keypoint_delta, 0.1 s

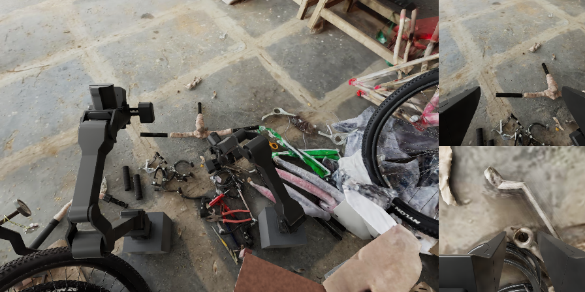R 24 1100 461, -3 100 8, 89 -1 46, 33. L -295 633 469, -4 63 77, 100 1 5, 86. Camera 1119, 1 89 46, 100 -1 0

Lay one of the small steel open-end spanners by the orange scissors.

R500501500504500502496500498 L500500500
